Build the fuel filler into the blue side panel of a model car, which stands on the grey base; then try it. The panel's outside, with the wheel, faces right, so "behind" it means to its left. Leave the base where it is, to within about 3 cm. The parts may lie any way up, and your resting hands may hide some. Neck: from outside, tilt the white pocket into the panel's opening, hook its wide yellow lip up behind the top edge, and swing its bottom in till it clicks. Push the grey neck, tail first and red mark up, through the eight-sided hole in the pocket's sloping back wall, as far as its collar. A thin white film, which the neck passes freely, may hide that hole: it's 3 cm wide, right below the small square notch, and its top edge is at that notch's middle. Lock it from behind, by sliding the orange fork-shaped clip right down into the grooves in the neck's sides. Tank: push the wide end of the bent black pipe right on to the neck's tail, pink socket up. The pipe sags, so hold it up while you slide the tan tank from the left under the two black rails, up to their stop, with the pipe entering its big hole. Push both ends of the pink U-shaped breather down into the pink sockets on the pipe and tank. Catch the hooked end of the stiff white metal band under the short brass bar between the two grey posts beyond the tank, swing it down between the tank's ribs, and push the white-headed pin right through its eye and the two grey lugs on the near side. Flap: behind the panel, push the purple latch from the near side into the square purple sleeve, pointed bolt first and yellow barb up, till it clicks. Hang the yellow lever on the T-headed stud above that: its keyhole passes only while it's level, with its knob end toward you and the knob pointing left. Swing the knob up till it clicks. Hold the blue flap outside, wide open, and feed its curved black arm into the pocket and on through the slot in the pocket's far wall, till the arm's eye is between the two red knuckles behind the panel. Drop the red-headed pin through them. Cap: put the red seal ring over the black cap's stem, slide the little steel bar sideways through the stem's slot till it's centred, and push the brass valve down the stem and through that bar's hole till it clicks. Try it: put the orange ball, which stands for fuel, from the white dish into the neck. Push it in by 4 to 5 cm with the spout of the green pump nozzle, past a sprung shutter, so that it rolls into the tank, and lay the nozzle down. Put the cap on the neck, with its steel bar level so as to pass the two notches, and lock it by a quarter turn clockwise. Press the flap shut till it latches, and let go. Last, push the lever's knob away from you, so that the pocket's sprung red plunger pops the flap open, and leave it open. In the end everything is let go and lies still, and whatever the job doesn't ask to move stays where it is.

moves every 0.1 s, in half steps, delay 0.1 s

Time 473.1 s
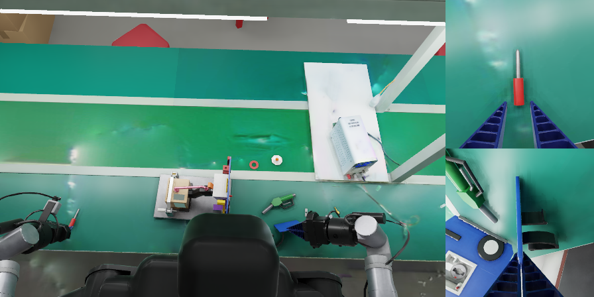C566 R564791300430569520520545413004e604722229 L359801304510592539597500477031e379701228

L500512503
L500510500
L500510500
L499512501
L500512503
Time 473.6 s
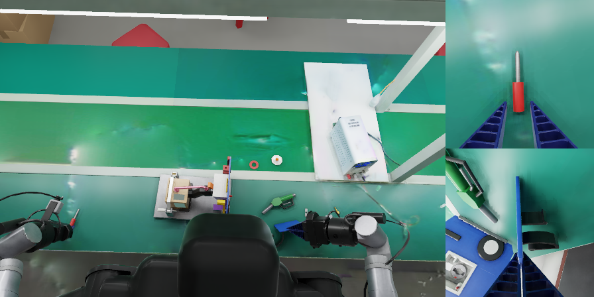C566 R564791300430569520520545413004e604722229 L360804305510592539597500477031e380704230

L500512500
L500508500
L500506497499498501469
L500502497499498501469
L502502496500500500483
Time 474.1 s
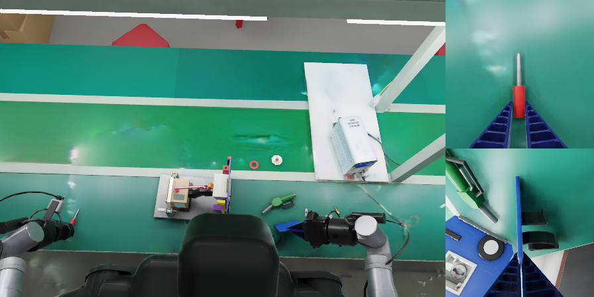C566 R564791300430569520520545413004e604722229 L360805306509592539598500478014e380705231

L499502496500500500487
L499502496500500500487
L497502497500500500487
hold
hold
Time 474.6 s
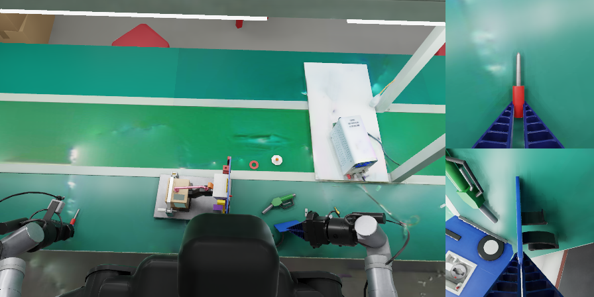C566 R564791300430569520520545413004e604721229 L360805306509592539597500478014e380703230

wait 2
R499474501 L504474499497498500490
R497448503497502500497 L508446500
R492454512 L532446514493494495490
R489476518497502500497 L556462517486486488490
R489486518496502501497 L552474518489492491490
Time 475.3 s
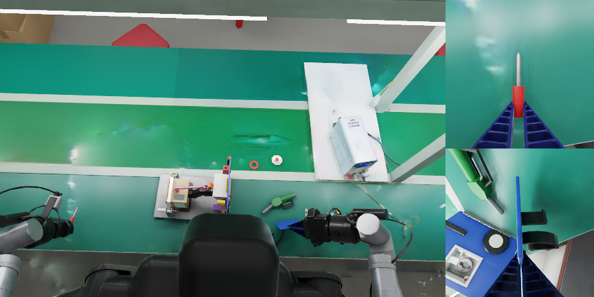C566 R562784302431570519518543411004e606719229 L365796307510594534599494486013e378697231

R488486516496502501497 L552476518489492491490
R488486516494502500497 L563476518486486488490
R488486516496502498497 L561474522488488490490
R488486516496502498497 L561476522485488489490
R486486518496502501497 L564474523485486489490
